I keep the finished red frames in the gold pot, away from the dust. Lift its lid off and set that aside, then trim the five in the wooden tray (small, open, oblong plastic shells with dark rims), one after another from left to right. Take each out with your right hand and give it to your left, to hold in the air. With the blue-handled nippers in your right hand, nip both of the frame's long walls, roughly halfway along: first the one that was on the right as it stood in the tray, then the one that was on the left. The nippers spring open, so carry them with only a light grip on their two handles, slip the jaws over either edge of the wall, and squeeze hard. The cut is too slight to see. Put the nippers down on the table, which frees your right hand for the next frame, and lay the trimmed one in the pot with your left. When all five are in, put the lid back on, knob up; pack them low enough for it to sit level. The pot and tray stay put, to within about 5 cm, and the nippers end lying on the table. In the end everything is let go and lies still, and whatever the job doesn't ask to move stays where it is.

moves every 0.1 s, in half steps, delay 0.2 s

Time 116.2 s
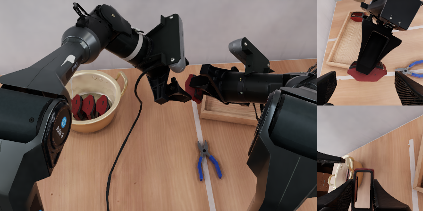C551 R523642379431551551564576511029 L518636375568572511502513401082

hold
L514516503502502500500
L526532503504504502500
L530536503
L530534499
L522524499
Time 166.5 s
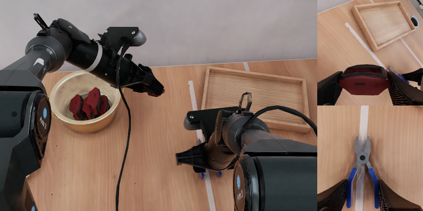C551 R530672345494597525599503512044 L497642377566574514564456437062

R502480492498498498513 L441484513528526533500
R504450492 L443484513526524531500
R506440494500500498500 L453484512523518525500
R516432497510504498500 L451484512523520527500
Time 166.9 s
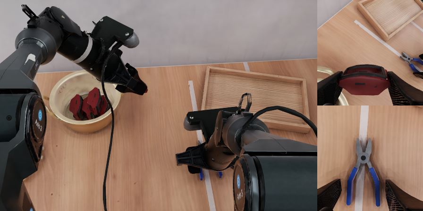C551 R530670345494597525599503513065 L488641378555582516558475423062

R526426495520508499500 L447482513522520531500
R526444497518508499500 L455484514519516525500
R530444497520510499500 L449490513517518529500
R534440498524512501500 L443498513516522533500
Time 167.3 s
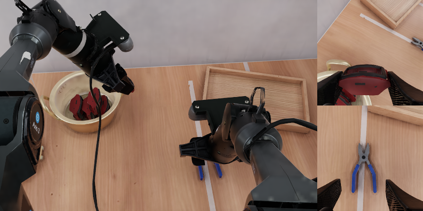C551 R533658345495594534600502509065 L482640379546587518552491415062

R526456497518508501500 L435508515514528539500
R512476499510504500500 L429518517512530541500
R504494498 L427524516510530541500
L427532516508530540500
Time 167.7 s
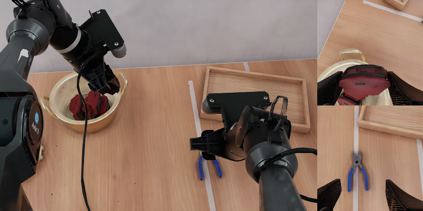C551 R536651345496590544600503504065 L474641380533593519540505408062

L447522513507522528500
L451520516503520526500
L453518518503518524500
L453518518501518524500
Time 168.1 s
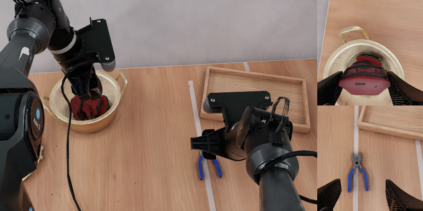C551 R536651345496590544600503504065 L466645380520597516524511404062

L465512514501512518500
L469510514501512516500
L471508513503510514500
L471508513501510514500
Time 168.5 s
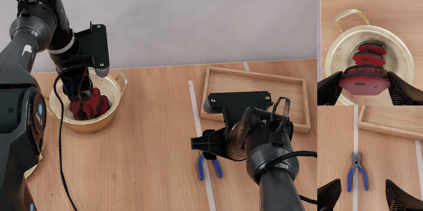C551 R537651345496590544600503504065 L461648382512598514515512402062

L471508513501510514500
L473510513501510514500
L473508513501510514500
L475508513501510512500
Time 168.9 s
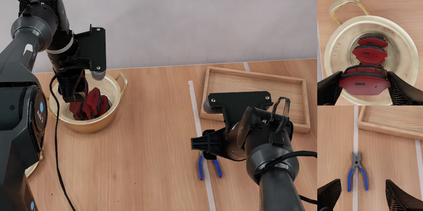C551 R537651345496590544600503504065 L458649382507599513509512401062

L479504513504506508500
L485502511504504506500
L489500511504502504500
L490500509
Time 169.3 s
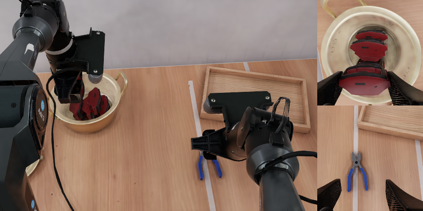C551 R537651345496590544600503504065 L456650382504599512505512401062

L490500509
L492500510
L492500508
L494500508
L496498506
L498498506
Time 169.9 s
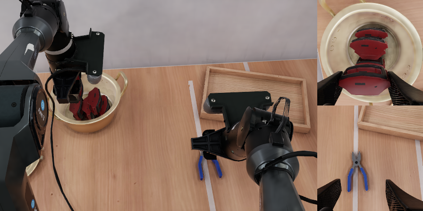C551 R537651345496590544600503504065 L455650382502599512504512401062

hold
hold
hold
hold
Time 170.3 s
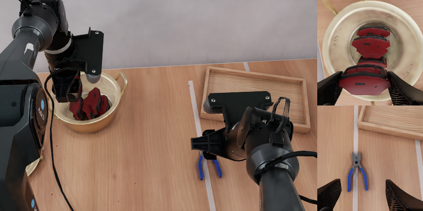C551 R537651345496590544600503504065 L455650383502599513504513401062

hold
L500530498492500502500
L498560498484500501500
L498566498482500501500
L500554498484500501500
L502536500490500502500
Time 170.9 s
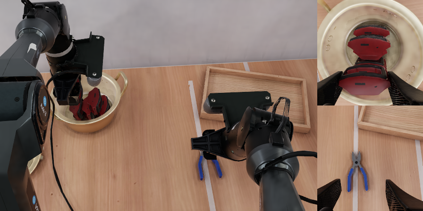C551 R537651345496590544600503504065 L454657383502600506504506400062

L504522500494500500500
L504516498
L504508498
L504506496
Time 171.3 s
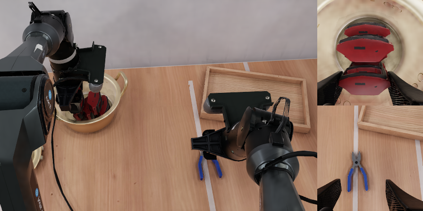C551 R537651345496590544600503504065 L454662383501600502504502400062

L504506496496498500514
L504506496496498500508
L504506496
hold
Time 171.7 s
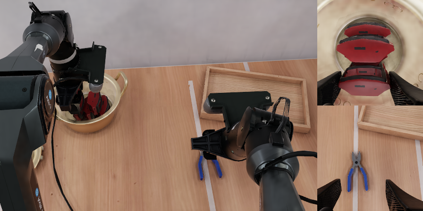C551 R537651345496590544600503504065 L454663383501600501504501400072

L504496500
L504496500
hold
L496454498512498499500
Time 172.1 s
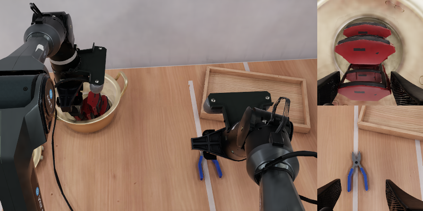C551 R537651345496590544600503504065 L454663383501600501505501400071

L492410498524494499500
L479404487526480497500
L467422478522466493500
L460458468512456491500
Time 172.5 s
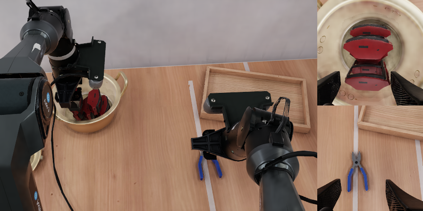C551 R537651345496590544600503504065 L454653383501599511507511401071

L458478466509452488500
L458486468507450488500
L459488470507450488500
L459490470507450488500
